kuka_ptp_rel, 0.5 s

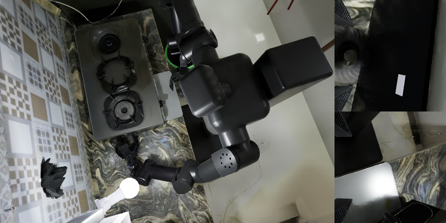R joints 28 -91 57 -125 -14 -7 -11, 46 -211 81, 20 58 -79, 94 -33 -1, 101. L joints -36 11 -50 -41 2 -3 -45, 472 -39 2, 13 -73 -67, -98 -17 0, 101. Camera 256 168 1394, -7 -21 -97, -96 30 0

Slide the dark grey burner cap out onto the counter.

R: GRIP(100.3)
L: PTP_REL {A1 1.17, A2 2.20, A3 0.38, A4 -3.48, A5 0.28, A6 1.00, A7 -0.47}
L: GRIP(60.2)
